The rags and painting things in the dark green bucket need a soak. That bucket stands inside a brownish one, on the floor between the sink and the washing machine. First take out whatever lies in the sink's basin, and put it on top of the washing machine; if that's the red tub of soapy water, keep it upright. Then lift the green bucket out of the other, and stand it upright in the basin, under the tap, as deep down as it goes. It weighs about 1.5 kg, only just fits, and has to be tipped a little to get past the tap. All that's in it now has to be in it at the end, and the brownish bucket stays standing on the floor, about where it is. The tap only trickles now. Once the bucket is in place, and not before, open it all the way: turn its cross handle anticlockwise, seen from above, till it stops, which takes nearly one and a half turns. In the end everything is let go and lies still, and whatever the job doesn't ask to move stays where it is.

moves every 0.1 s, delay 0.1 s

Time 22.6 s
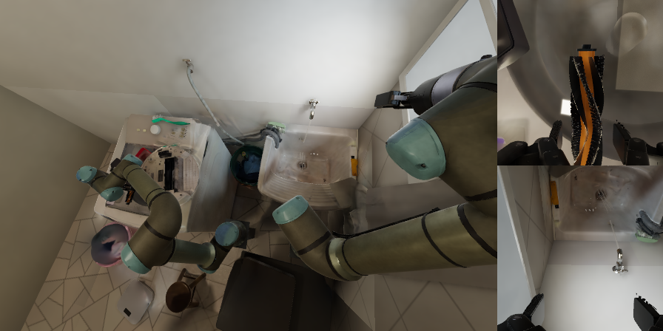C568 R581610328509585551402500518087 L281736310486599500598514483055

L506439498500502501500
L512440497500504501500
L528447493500508501500
L538454491500511500500
L549462488500514500500
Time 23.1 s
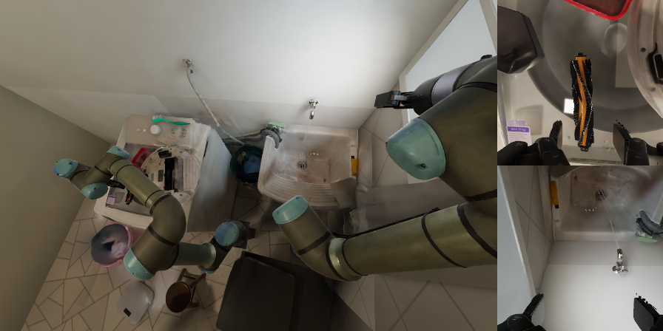C568 R581610328509585551402500518087 L289712307485599502596514475055

L550464487500515500500
L552466487500516501495
L551466487499515500495
L551466487499515500493
L551466487499515500500
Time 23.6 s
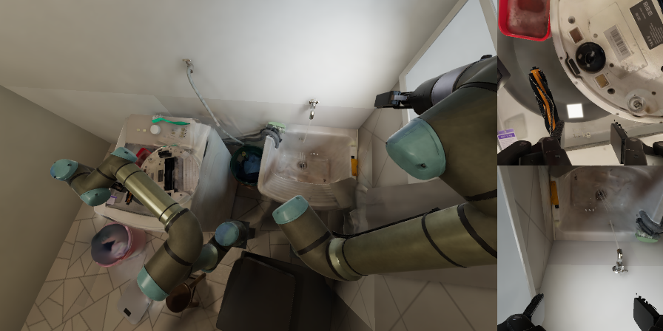C568 R581610328509585551402500518087 L312697302486599504587514453050

L552466487500516500500
L552467487500516500500
L551467486500515500500
L551467487499515501500
L551466487499515501495
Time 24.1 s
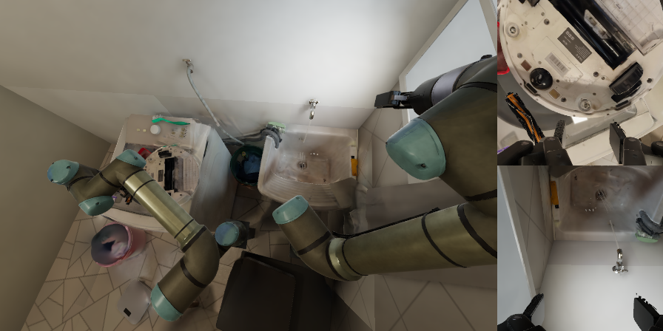C568 R581610328509585551402500518087 L335682296488599506574513434048

L551465487500515501495
L551466486500515500494
L552466487500515500500
L551466487499516500500
L551466487500516500500
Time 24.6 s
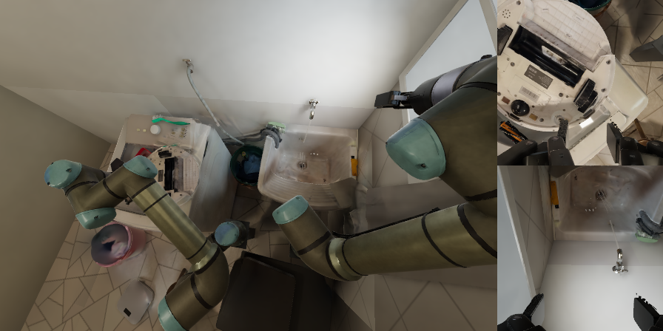C568 R581610328509585551402500518087 L358667290489599508556513418042

L550467486500515500500
L550468487500514500500
L540473489500512501500
L531479491500510501500
L516489495500505501500
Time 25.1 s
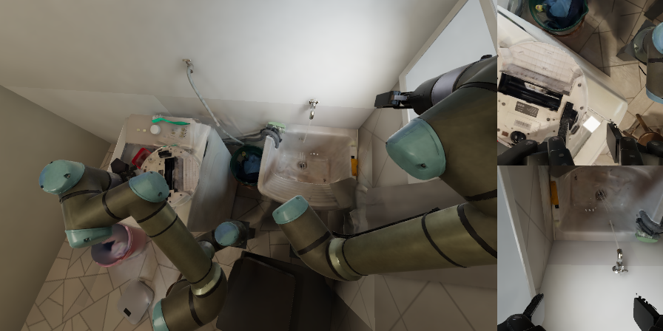C568 R581610328509585551402500518087 L378654284491599510537513408042

L507495497
L500499499
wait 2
L501502502500501500500
L502510510500504500500
L503522521500508500500
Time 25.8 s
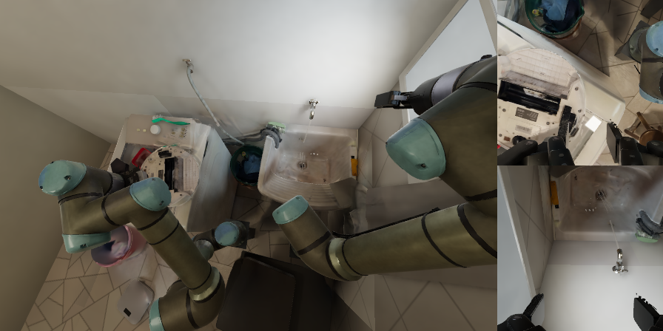C568 R581610328509585551402500518087 L379654285491599510535513407042

L506536532499513500500
L511549540499517500500
L517561546499521500500
L523571547499523499500
L528580545499525499500
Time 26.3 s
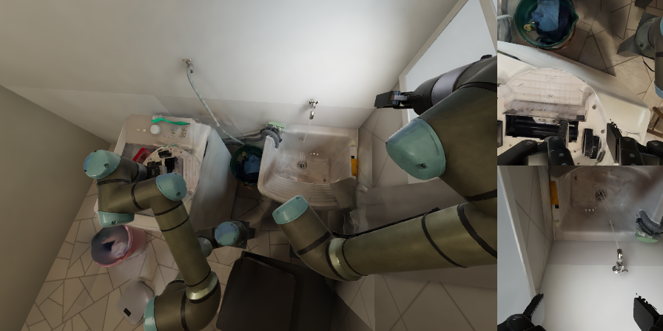C568 R581610328509585551402500518087 L385677303494599511509511401042

L533587540499526500500
L537592534499527500500
L540594526499527500500
L540593517499526500500
L538589508499524500500
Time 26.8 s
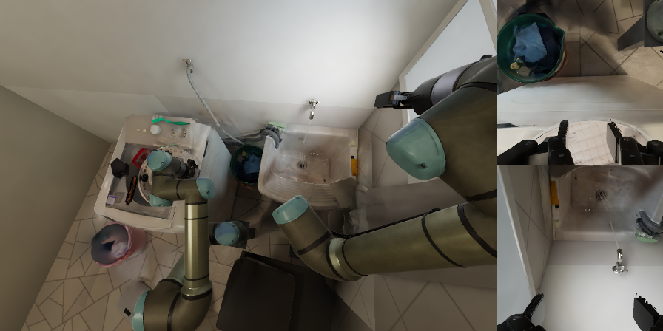C568 R581610328509585551402500518087 L401718317498599511468510406042

L534582501499522500500
L529573496499520500500
L524561493500517500500
L517545493500513500500
L510527495500507500500
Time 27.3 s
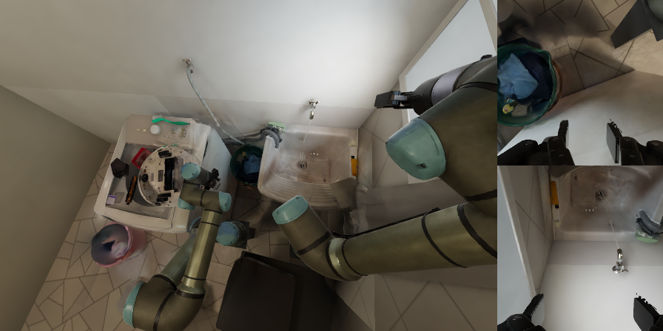C568 R581610328509585551402500518087 L414749316501599510442509419042

L504512498500503500500
L501503499
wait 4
L501502502
L503505509
L505510519
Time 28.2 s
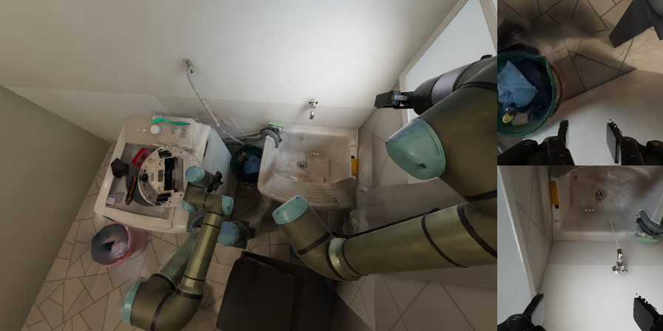C568 R581610328509585551402500518087 L415753316501599510440509421042

L507517529
L509524537
L510532543
L511539547
L512548548
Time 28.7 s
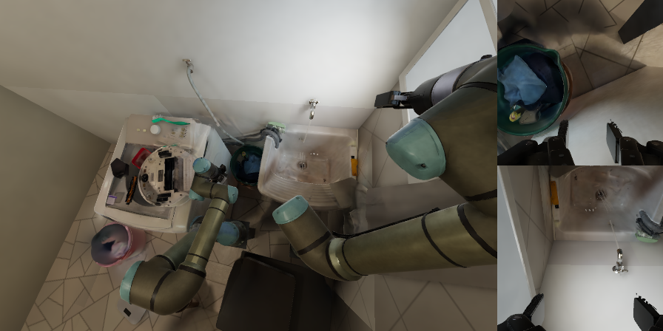C568 R581610328509585551402500518087 L419764333501599510440509421042

L512556548
L512563545
L510569539
L509574533
L507577526
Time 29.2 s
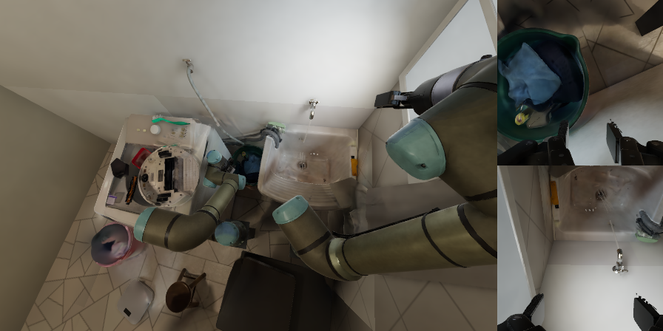C568 R581610328509585551402500518087 L424792352501599510440509421042

L506578518
L504576510
L502573503
L501568498
L500560494
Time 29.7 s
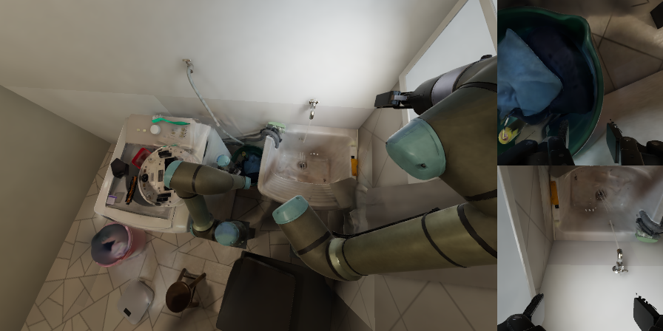C568 R581610328509585551402500518087 L425826357501599510440509421042

L499552491
L498542490
L498531491
L499518494
L500508497
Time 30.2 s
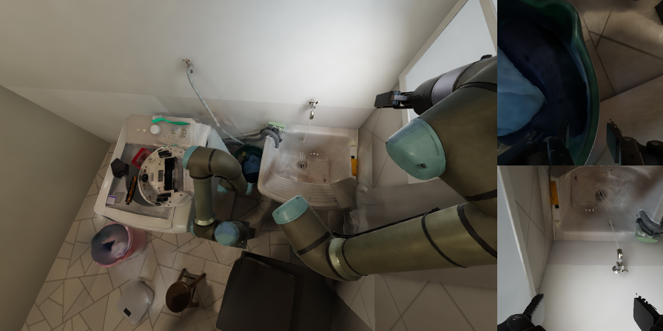C568 R581610328509585551402500518087 L425843353501599510440509421042

L500502499
hold
hold
hold
L500506499501500500483
L499511499502500500483
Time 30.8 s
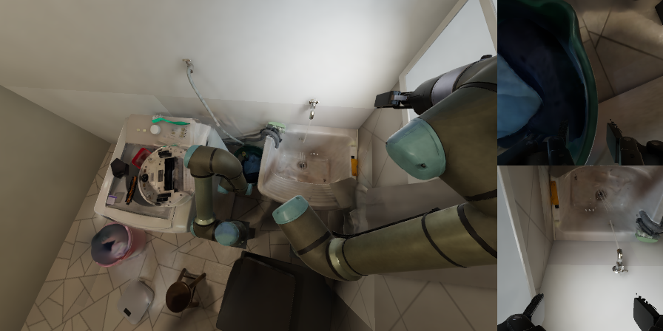C568 R581610328509585551402500518087 L425844353501599510440509421041

L499514498503500500484
L499512498
L500511497502500501500
L500510498502500501500
L500509499
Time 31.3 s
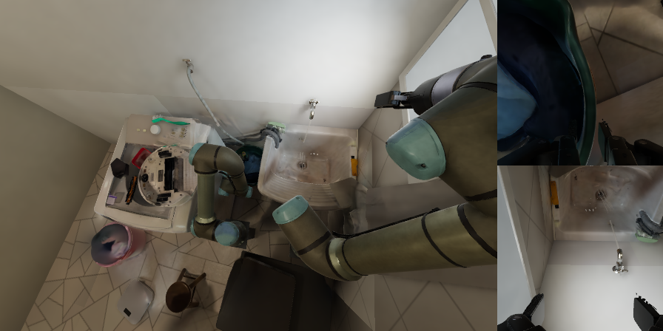C568 R581610328509585551402500518087 L425849352501599514440512421025

L500507499502500500500
L500506500
L501506501
L500506501
L500506501
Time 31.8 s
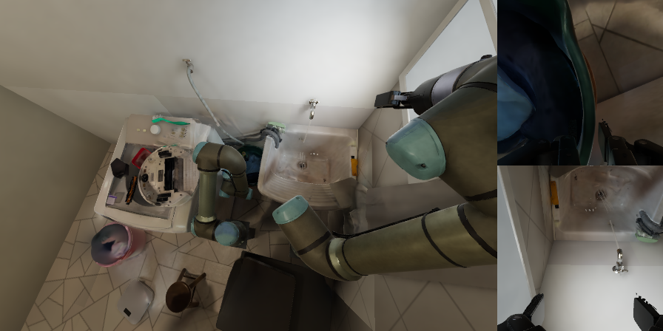C568 R581610328509585551402500518087 L425852352501599516440513421025

L500505501
L500505501
L500504502
L500504502
L500504501
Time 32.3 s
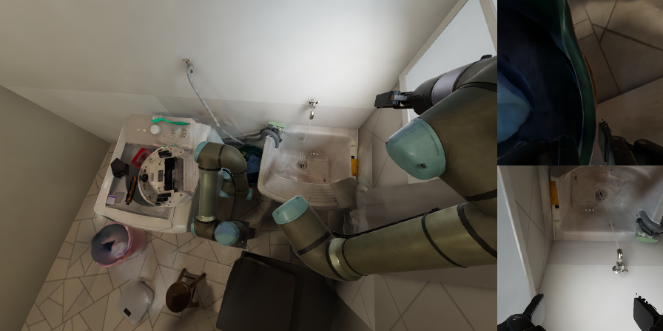C568 R581610328509585551402500518087 L425854352501599516440513421025

L500504501
L500503501
L500503501
L500503500
L500503501
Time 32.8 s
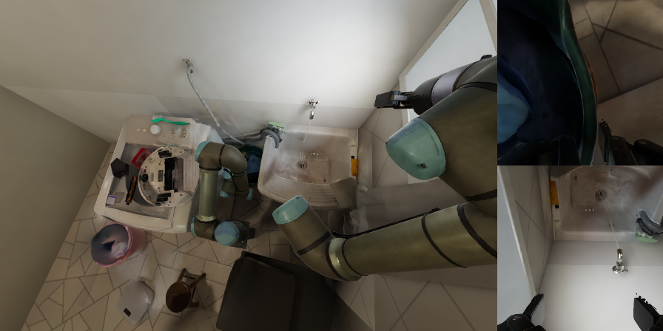C568 R581610328509585551402500518087 L425856352501599516440513421025

L500503502
L500503501
L500503501
L500503501
L500503501
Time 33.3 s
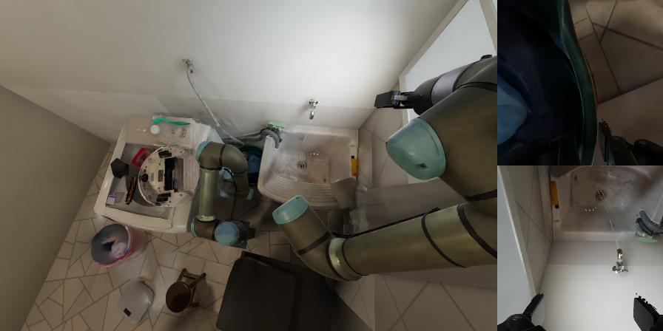C568 R581610328509585551402500518087 L425857352501599516440513421025

hold
hold
hold
hold
L500501501
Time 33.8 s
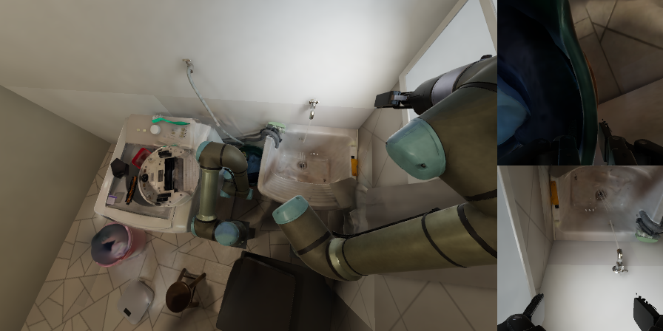C568 R581610328509585551402500518087 L425857352501599516440513421025

L500502501
L500503501
L500503500
L500503500
L500502500
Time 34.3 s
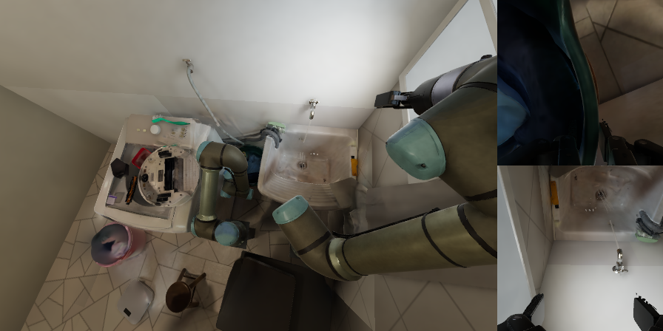C568 R581610328509585551402500518087 L425858353501599516440513421025

L500502501
L500503500
L500503500
L500503500
L500502501
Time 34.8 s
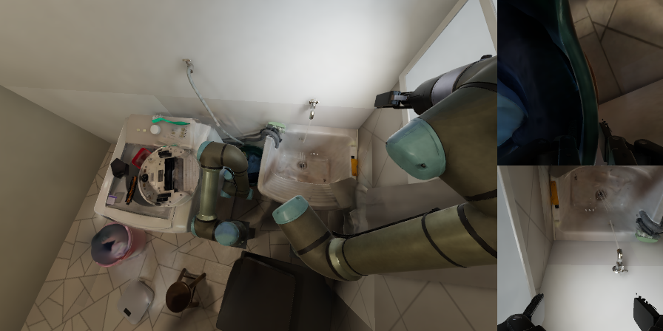C568 R581610328509585551402500518087 L425860353501599516440513421025

L500503501
L500503500
L501503500
L500503500
L500503501
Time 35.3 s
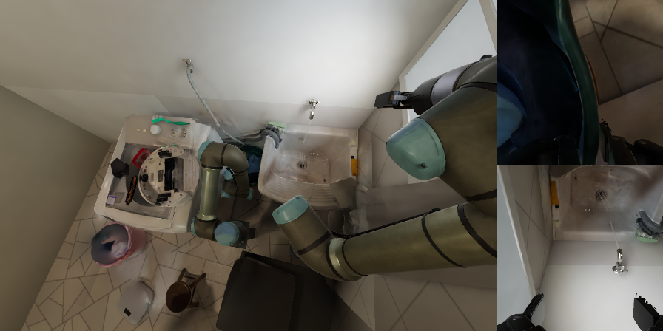C568 R581610328509585551402500518087 L425861353501599516440513421025

L500503501
L501502500
L501502500
L500502500
L500503500
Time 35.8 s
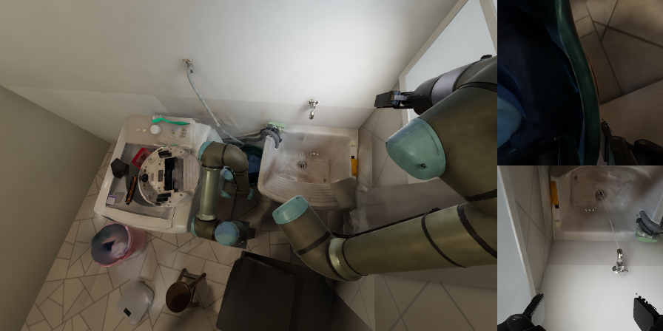C568 R581610328509585551402500518087 L425862353501599516440513421025

L500503500
L500503500
L500503501
L500503501
L501503501
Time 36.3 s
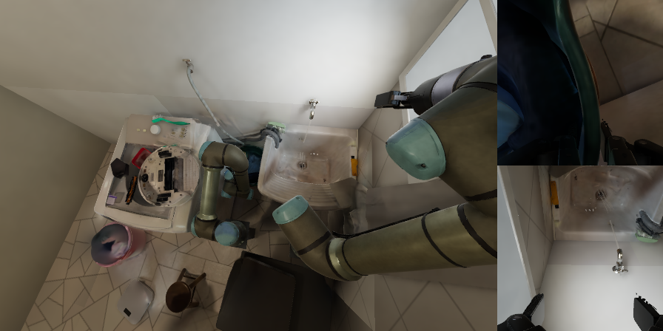C568 R581610328509585551402500518087 L424863353501599516440513421025

L501502500
L501502500
L500503500
L500503500
L500503501
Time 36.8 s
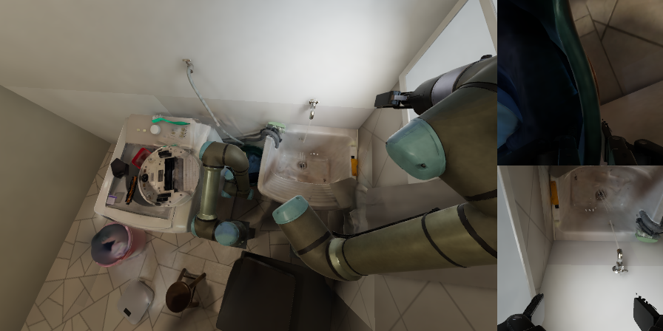C568 R581610328509585551402500518087 L424864353501599516440513421025

L500502501
L500503501
L500503500
L500503500
L500502500
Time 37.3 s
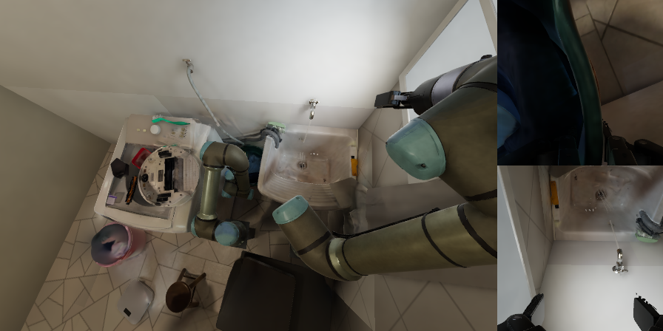C568 R581610328509585551402500518087 L424866354501599516440513421025

hold
hold
hold
hold
L501500500500500500476
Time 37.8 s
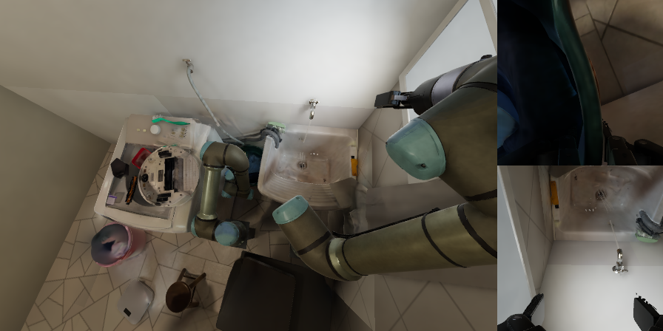C568 R581610328509585551402500518087 L424866354501599516440513421025

L501500500500500500476
L501500500500500500476
L500500499499500500491
L500500499499500500493
L500500500500500500493
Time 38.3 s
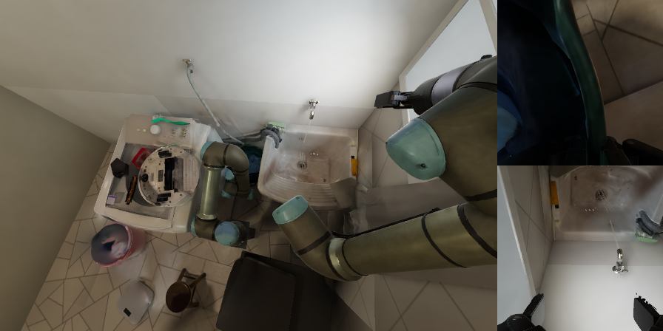C568 R581610328509585551402500518087 L425866354501599515440512421007

L500500500500500500493
hold
hold
hold
hold
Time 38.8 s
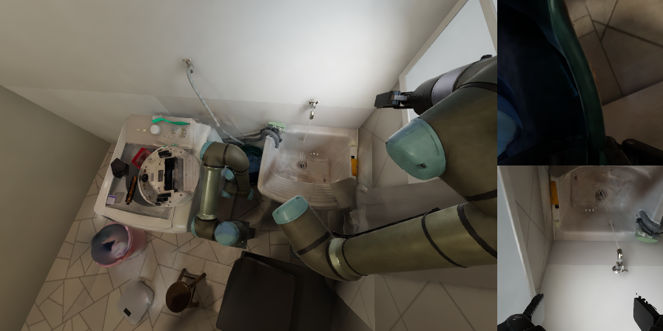C568 R581610328509585551402500518087 L425866353501599515440512421007

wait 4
L499497497503502498494
L499493493506503496494
L499486487509504494494
L500480486510503493492
L499471483509502494490
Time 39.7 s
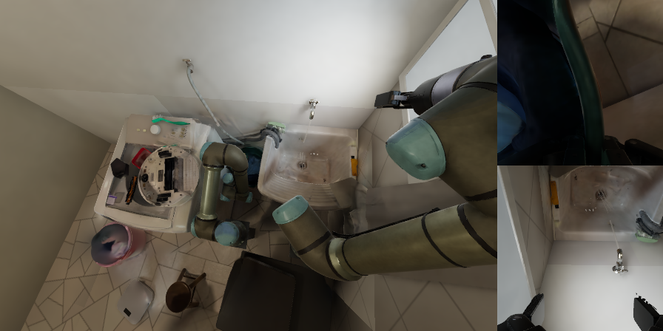C568 R581610328509585551402500518087 L424862349507597523438522425013

L500465482508500495488
L500457480506498496486
L501453481506497496486
L501449482504496496485
L500449484503495497490
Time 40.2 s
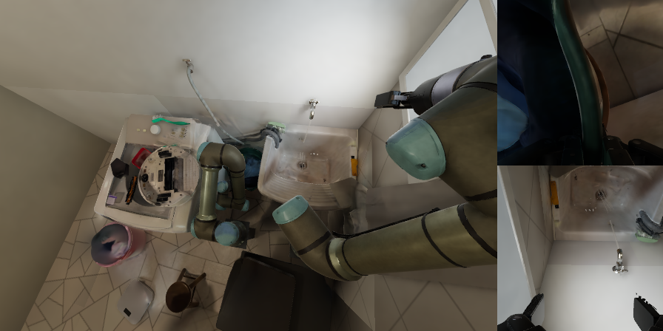C568 R581610328509585551402500518087 L423845339513594531441533426016

L500448488502495497490
L500449489501495497490
L501453493501496498490
L501458495500496498490
L501468498
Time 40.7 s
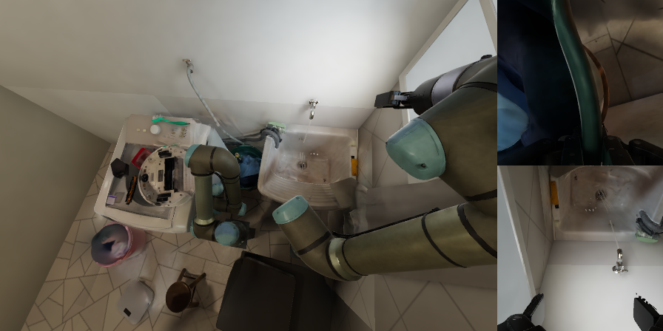C568 R581610328509585551402500518087 L423824334513594532448535422017

L500473498500498498490
L501485499
L501492501
L501498502
L501498502501500500482
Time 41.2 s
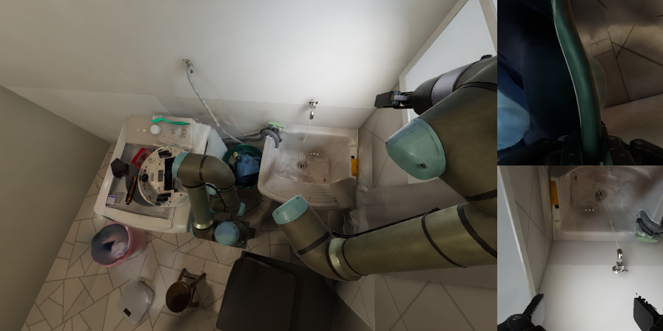C568 R581610328509585551402500518087 L423818333514594532450535421019

L501498502501500500482
L501498502501500500482
L500498502
L500499502
hold
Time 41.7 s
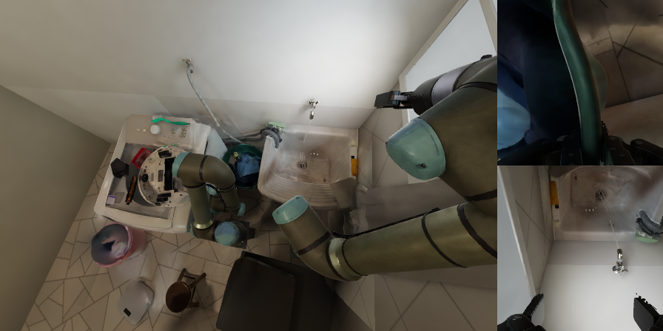C568 R581610328509585551402500518087 L423817334514593533450535421020

hold
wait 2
L501492498499499500490
L501484497499497499490
L502473496498496498490
L502471496498495498479
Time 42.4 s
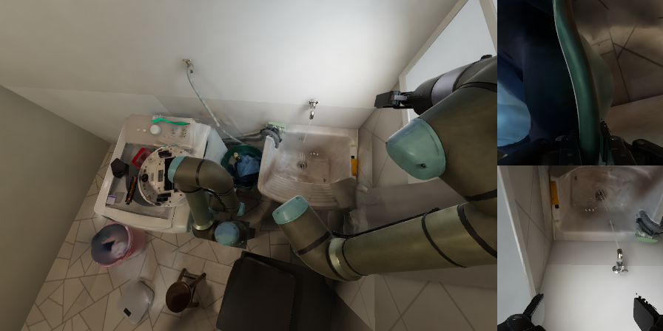C568 R581610328509585551402500518087 L424813333514594532453535419025

L503467496497495498476
L502468497497494498475
L502467497497495498475
L503468497498495498475
L502467497498496499490
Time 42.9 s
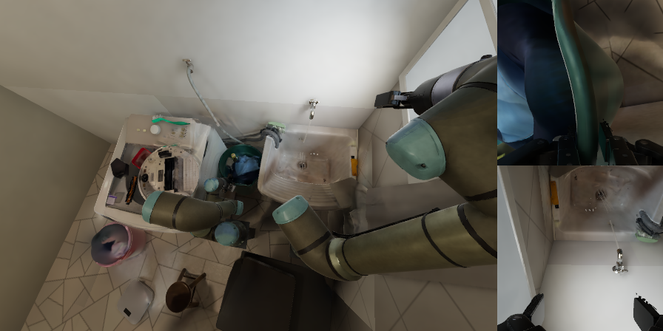C568 R581610328509585551402500518087 L425799331515595528460531414026

L502468498498496499490
L501467499498498500490
L502467499498498500490
L502467499
L501467500498499500490
